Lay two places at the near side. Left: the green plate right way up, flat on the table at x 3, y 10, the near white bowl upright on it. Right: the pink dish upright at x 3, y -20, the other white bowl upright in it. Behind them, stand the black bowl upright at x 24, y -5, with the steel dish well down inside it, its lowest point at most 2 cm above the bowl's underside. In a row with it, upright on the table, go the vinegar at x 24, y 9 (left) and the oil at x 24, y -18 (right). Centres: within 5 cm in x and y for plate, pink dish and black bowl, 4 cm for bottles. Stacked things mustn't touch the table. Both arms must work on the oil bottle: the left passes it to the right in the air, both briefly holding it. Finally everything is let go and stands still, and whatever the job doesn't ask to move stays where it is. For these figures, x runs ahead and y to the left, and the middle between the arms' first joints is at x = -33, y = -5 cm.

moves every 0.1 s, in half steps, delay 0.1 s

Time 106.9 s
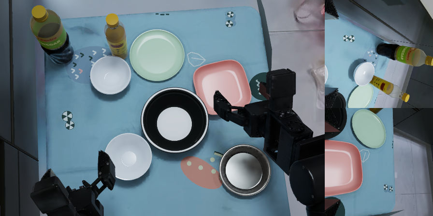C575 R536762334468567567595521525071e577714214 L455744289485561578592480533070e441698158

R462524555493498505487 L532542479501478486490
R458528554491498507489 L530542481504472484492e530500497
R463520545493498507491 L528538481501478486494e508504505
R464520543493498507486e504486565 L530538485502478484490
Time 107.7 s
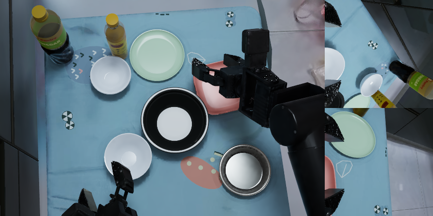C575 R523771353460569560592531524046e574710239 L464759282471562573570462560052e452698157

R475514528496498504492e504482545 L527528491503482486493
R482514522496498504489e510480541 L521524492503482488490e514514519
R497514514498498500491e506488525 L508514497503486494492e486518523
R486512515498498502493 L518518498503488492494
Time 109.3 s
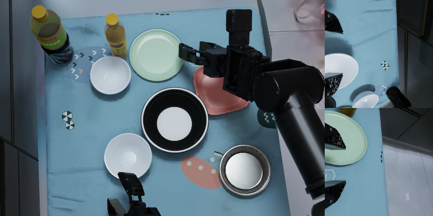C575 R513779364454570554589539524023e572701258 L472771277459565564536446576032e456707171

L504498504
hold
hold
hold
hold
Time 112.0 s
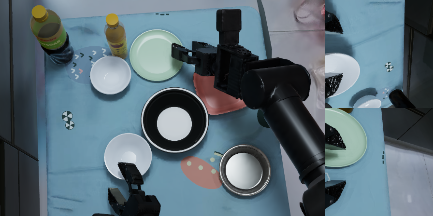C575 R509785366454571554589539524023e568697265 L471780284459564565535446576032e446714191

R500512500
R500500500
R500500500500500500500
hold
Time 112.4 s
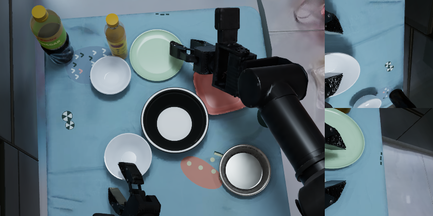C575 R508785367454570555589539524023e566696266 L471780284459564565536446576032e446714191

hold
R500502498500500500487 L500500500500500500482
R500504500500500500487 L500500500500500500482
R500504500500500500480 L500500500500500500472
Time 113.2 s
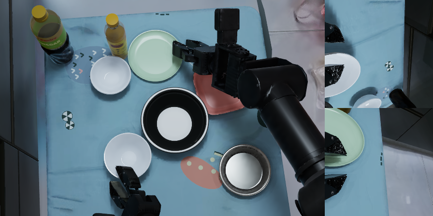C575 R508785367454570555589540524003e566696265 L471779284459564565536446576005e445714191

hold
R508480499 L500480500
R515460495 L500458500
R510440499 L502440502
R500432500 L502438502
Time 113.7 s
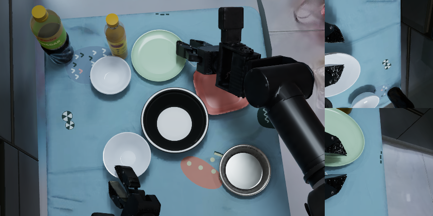C575 R510781366455571554589539523003e570697264 L471775284459565564535446577005e444714190

R496454502 L500462502
R498480504 L500486502
hold
hold
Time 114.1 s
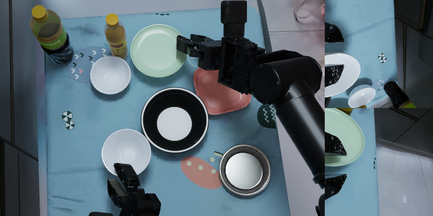C575 R510774366454570555589539524003e575698262 L471768284459565565535446576005e442713190

hold
L482484480504492502496
L466468458508484505496
L477478468506488503496
R498488480500502500498 L477480468506488501496e521486448
R498476458500504500498 L466468458510484503496e529482435
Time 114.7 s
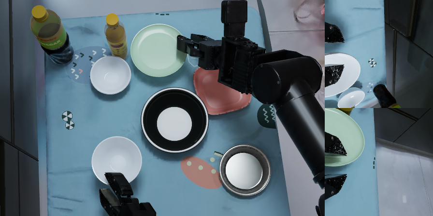C575 R510774366454570555589539524003e575698261 L466764279453561564531444576005e442712184

R496476457500504502498 L467474452506484503496
R491474451502504502498 L472480461504486502496
R490468441502506502498 L475476469506486503496
R487468430502506502498e534522443 L473474465506486503496e524482456
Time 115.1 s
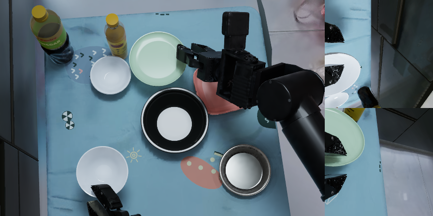C575 R510769357457570557590540520003e580703253 L460759271445557562525441577005e446709175

R490478455e523510466 L482484476504492500496e522484464
R486484454502502500498 L484488476504492500496
R480484440500504500498 L482484478504490502496
R475480427500506502498 L480480474506490503496
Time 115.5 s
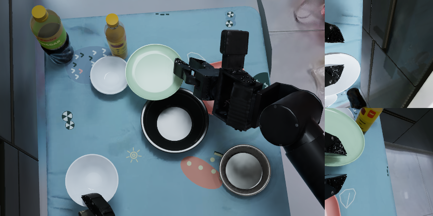C575 R508765348458569559590540517003e585706245 L457756266441554560521439576005e449706169

R484484454 L486488482504494500496
R480490456 L487490485502494500496
R475492445502504500498 L485486484504494502496e514488481
R467494430500506502498 L486484481504492502496e516486478
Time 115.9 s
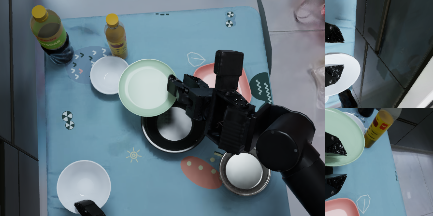C575 R505762336460569560591540514003e585709236 L453752262437551558518437575005e450705166

R469498447 L491490485502494500496
R471502453 L491492491
R467504448502502500498 L491492491502496500496
R453508431500502502498 L489490487504494500496
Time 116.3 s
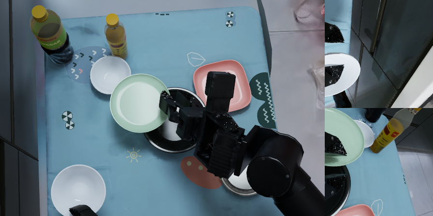C575 R500762326462569562591540511003e584711228 L451750260435550557516436575005e452703164

R465506452 L493492491
R466510456 L498498496
R462514454502502500498
R452518441e488504479
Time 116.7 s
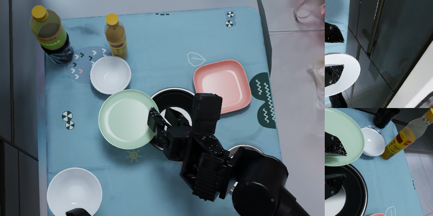C575 R493764317463568563591540510003e581713221 L450750258434550556514435575005e452702163

R450520441e487504485
R453524445500500500498
R460520454
R464530456
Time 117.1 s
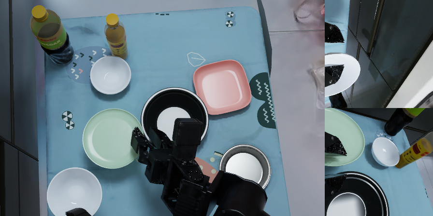C575 R485767306462568563591541510003e578714217 L450749258434550556514435574005e452702163

R467536465
R473530467e493502505
R482532478498500500499e499500512
R491534491
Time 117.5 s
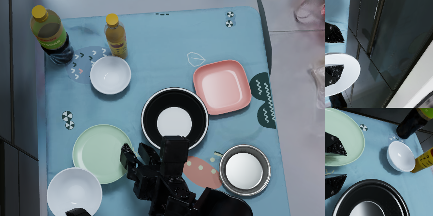C575 R479773300462568563591541509003e575714214 L450749258434550556514435574005e452702163

R489532489
R491526493
R494524495
R496522496e502500518
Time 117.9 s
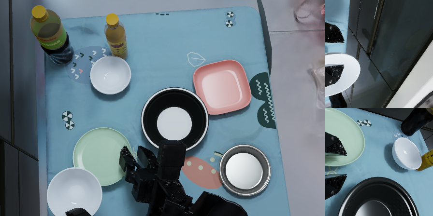C575 R479779299463568563591541509003e574714215 L450749258434549556514435574005e452702163

R496516498e506498521
R498510500
R496510500
R496512500
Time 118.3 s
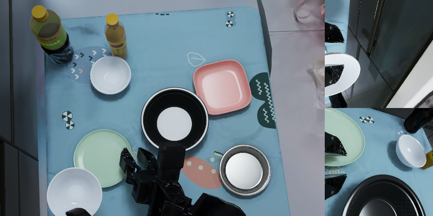C575 R478782298463569563591541509003e574714218 L450749258434549556514435574005e452702163

R496512500
R496508502e504498519
R496504500e504498519
hold
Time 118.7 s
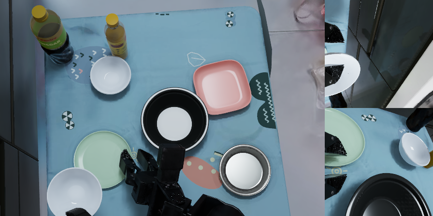C575 R478784298463569563591541509003e574714219 L450749258434549556514435574005e452702163

hold
hold
hold
R500500502500500500514
R500500502500500500512
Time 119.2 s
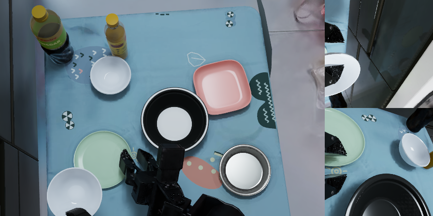C575 R478784298463568563591541509003e575714220 L450749258434549556514435574005e452702163

R500500500500500500509
hold
hold
hold
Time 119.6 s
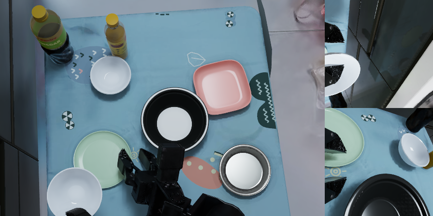C575 R478784299463568563591541509012e575714220 L450749258434549556514435574005e452702163

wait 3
R513476491
R528450481
R519458486
R527464489498506502500
R548462487496510502500
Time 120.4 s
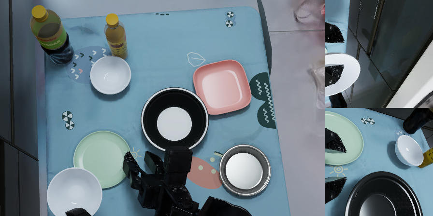C575 R482778296463569563591541508012e581713218 L450749258434549556514435574005e452702163

R560456484496510502500
R537468490498506500500
R541476496496508500500 L503512514496502500496
R558476500494512501500 L507524527494506497496
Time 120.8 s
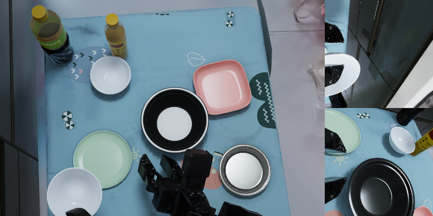C575 R492772293467571562591541502012e589711214 L451750258434550556514435575005e452703163

R570476505496512500500 L507528535494506497496
R567480515496512500507 L510534543494510497496
R566486525494514501507 L515542552492512495496
R554490527496512500505 L512534545494510495496
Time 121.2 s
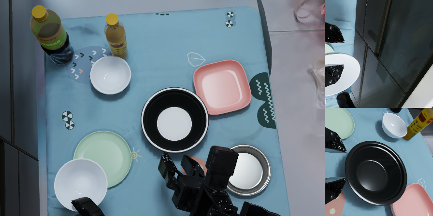C575 R505768294472574561591541492015e596708212 L452757265438554557517439577005e451706168

R551496535496510500507 L511532547494508495496
R552502541496512502506e510494501 L515542552492510495496
R555502552498512500509e506496503 L515542554492512497496
R546506543496510500506 L513538548492510497496
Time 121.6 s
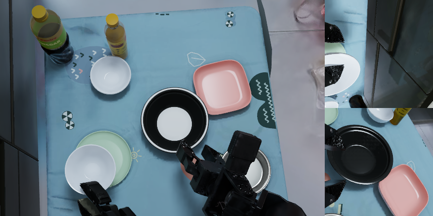C575 R514768300476576561590540485021e600706213 L455764273443559557519441579005e449709175

R527504527 L507522531496506498496
R523502526500504498505 L506520523498504498496e487510531
R520504524498504500500 L506526519e487510533
R520502524 L504524519498504500496
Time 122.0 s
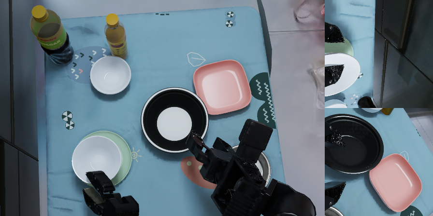C575 R521770305480577560589540479028e601705214 L456771280447562558521444580005e447712182

R516500520 L503520512
R513500515500502500500 L501520506
R511500513 L502518502
R511498513 L504514504e490504521
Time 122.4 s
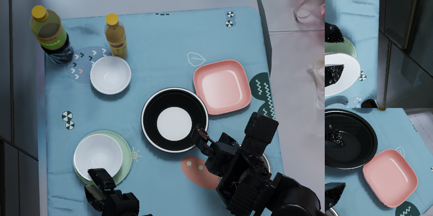C575 R523770308480578560589540478030e601705216 L456775282447562558523445580005e447713185

R507498509 L502508504e484504522
R503498506 L501508506
R500498504 L502510504
R500498504 L502514500
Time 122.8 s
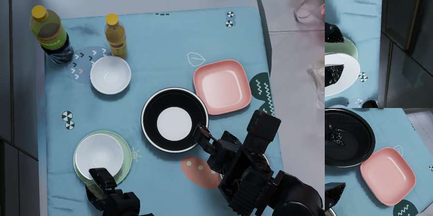C575 R525770309481578560589539477030e602705216 L457776282448562558523444580005e446713188

R500498504 L502508502
L502504502e489502513
Le487502513
hold
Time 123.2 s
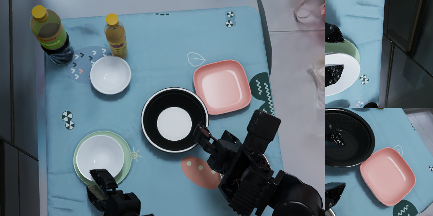C575 R525770309481578560589539477030e602705216 L457778282448562558522445580005e446714190

hold
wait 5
R498508504 L500500500498500500516
R495516508 L500500500500500500516
R493522507 L500500500500500500514
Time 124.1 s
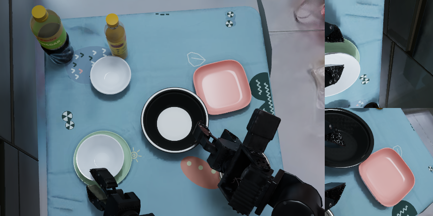C575 R524771311481578560589540477030e601705217 L457778282448563558523445580009e445714191

R491524507 L500500498500500500506
R491524505 L506482484
R491520505 L509464473e484494476
R492518503 L512456465
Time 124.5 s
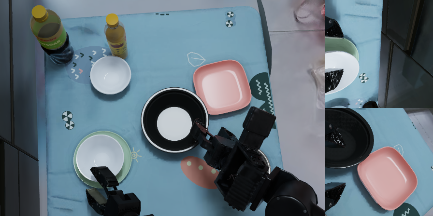C575 R523775312481578560589540477030e598707218 L457776281447562558523445580019e444713189

R493516505 L512458465
R496514504 L511464469
R496512502 L509468473e511486451
R496506500500502500470 L506482484e514488461
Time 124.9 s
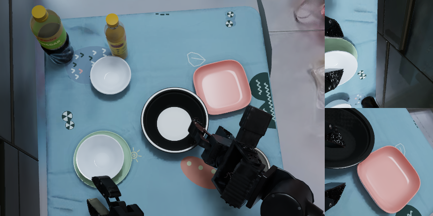C575 R522778314481578560589540477030e596707219 L459767275448562558523444580019e443712184

R498504498498502500470 L501498490
R498502498498500500478
R500504496498500500493
R502504496500500500493
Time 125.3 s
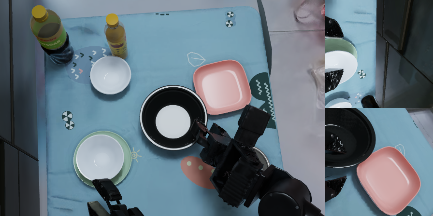C575 R521778314481578560589540477009e596708219 L460766274448562558523445580019e444711180

R502504496500500498493
R502486496 L501494494
R500472496 L503488490
R498466500 L503488490
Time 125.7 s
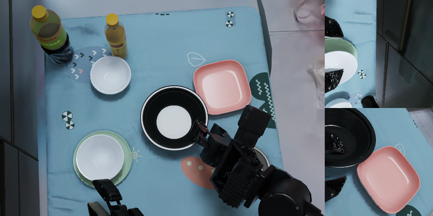C575 R522776314482578560589539476008e596708219 L460765273448563558523445580019e445711179

R500468502 L501494494e510492477
R500472502 L498498496e512492477
R500478502 L498500496
R500480502
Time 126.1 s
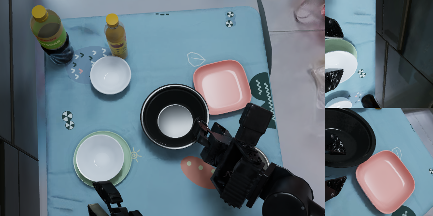C575 R522771313482578560589539476008e597707219 L460764272448562558523445580019e446710176

R502482502
R500482504
R500482502
R500484504
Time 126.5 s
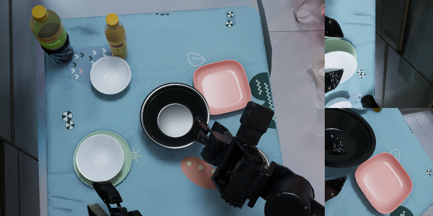C575 R522769313482578560589539476008e598707219 L460764272448562558523445580019e446709176

R500490504
R500494504 Le505496490
R500494504 Le505496490
R500494504
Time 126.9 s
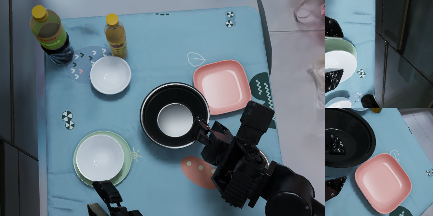C575 R522768313482578560589539476008e598706220 L460764272448562558523445580019e447709176

R500494504
R502496504
hold
hold
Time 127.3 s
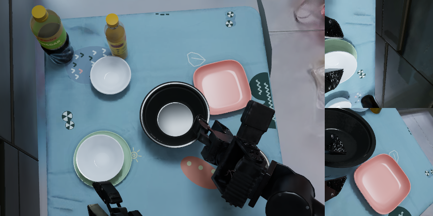C575 R522767313482578560589539476008e598706220 L460764272448563558523445580019e447709175

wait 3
R495502528500492502494
R492506556502482504494
R500504578504480502494
R502508579504480502494
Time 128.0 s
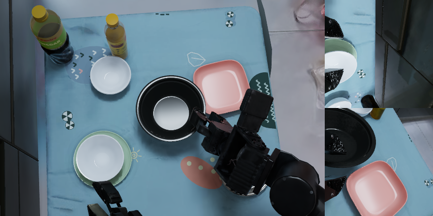C575 R520768320475577559590541484008e599705226 L460764272448562558523445580019e447709175

R498506578504480502494
R500510576504480502494
R496508576504480502494
R498510560502484500494
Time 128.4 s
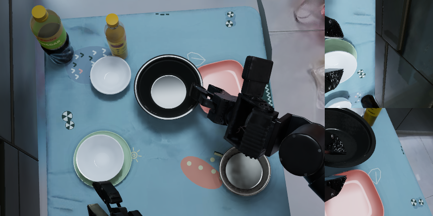C575 R519768335464574556590544499008e598702239 L460764272448562558523445580019e447709175

R496508562502482502494
R491512565502480502494
R499510552500488500494e473488546
R497508548500486500494
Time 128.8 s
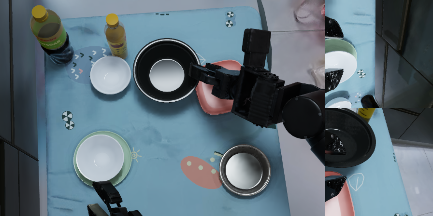C575 R518770348455572553588546512008e595698251 L460764272448562558523445580019e447709175

R493510550500484502494
R502504544502490500494
R499508532500492502494
R495516528500490502494
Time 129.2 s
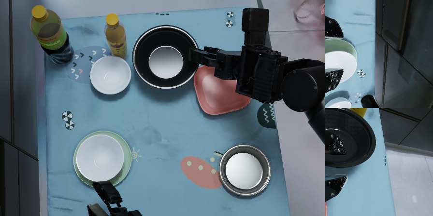C575 R517770357450571549586547520008e590695259 L460764272448562558523445580019e447709175

R497512530500492500494
R498516518500494500494
R499520508
R500524504
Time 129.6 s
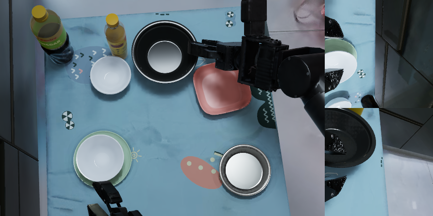C575 R516772362446570547584548525008e586692265 L460764272448562558523445580019e447709175

R498518504500498500494
R498518502
R500518500
R498520498
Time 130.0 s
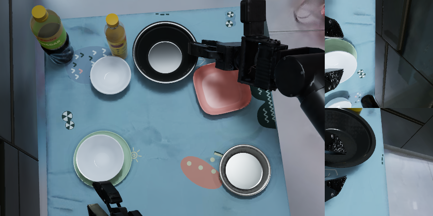C575 R516776363446570546584548526008e583692266 L460764272448562558523445580019e447709175

R496514498
R498508496
R498502498
R498502498
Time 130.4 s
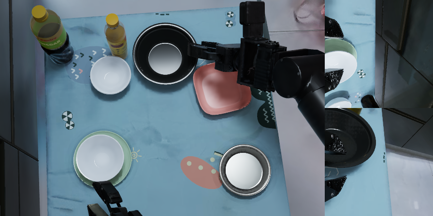C575 R516777363446570546584548526008e582692267 L460764272448562558523445580019e447709175

R498504498
R498504498
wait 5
R500500498500500498518
R500500498500500498518
R500500498500500500515
R502502498498500500507
hold
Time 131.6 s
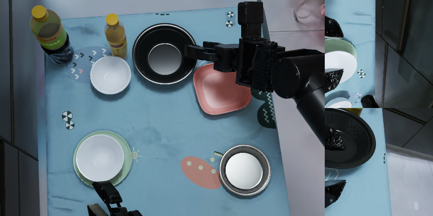C575 R516777363446570546584547526021e581692267 L460764272448562558523445580019e447709175

hold
R500496502
R500498502
R514474497
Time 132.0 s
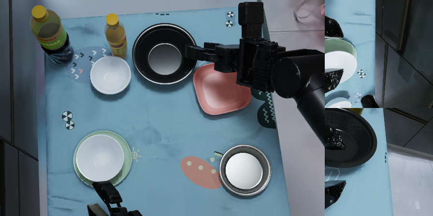C575 R516778362446571546584548526023e582692266 L460764272448562558523445580019e447709175

R531452491
R543452476502498498500
R543464456
R539474448500496498500
